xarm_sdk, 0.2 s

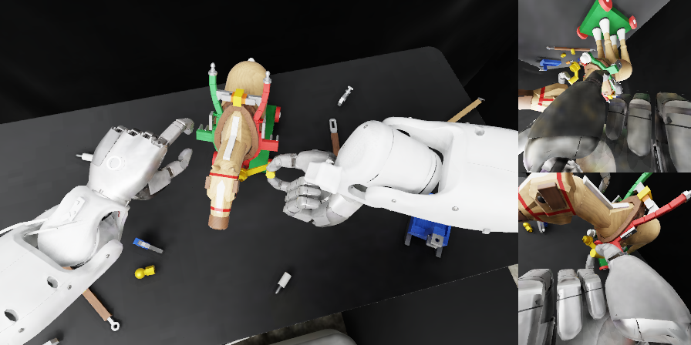R 450 -24 182, 51 81 -28, 51 -2 86, 13, tips -37 -89 191, -35 -109 191, -18 -80 94, 2 -81 88, 23 -81 82. L 529 106 203, 50 -55 -67, 67 -24 70, 27, tips -40 82 194, -39 116 194, -17 77 97, 3 78 91, 24 78 85. Camera 265 36 727, 33 -7 -94, -21 -98 0
right.set_servo_cartesian([450.4, -24.1, 181.8, 108.2, -24.8, 140.2])
right.set_gripper_position(122)
right.move_thumb(-36.9, -89.4, 190.8)
right.move_index(-35.0, -108.6, 191.4)
right.move_middle(-18.3, -79.7, 93.9)
right.move_ring(1.8, -80.6, 87.8)
right.move_little(23.0, -81.2, 81.8)
left.set_servo_cartesian([528.6, 105.6, 203.4, 133.4, 14.2, 55.5])
left.set_gripper_position(237)
left.move_thumb(-40.0, 82.0, 193.9)
left.move_index(-38.7, 115.8, 194.4)
left.move_middle(-17.2, 77.3, 97.4)
left.move_ring(2.6, 77.6, 91.4)
left.move_little(24.1, 78.3, 85.0)

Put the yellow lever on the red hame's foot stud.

right.set_servo_cartesian([452.5, -25.2, 180.0, 108.1, -24.8, 140.2])
right.set_gripper_position(0)
right.move_index(-35.0, -108.5, 191.4)
left.set_servo_cartesian([528.8, 105.5, 203.6, 133.4, 14.2, 55.5])
left.set_gripper_position(260)
left.move_thumb(-39.7, 82.6, 193.7)
left.move_index(-38.5, 115.2, 194.2)
left.move_little(24.0, 78.4, 85.0)
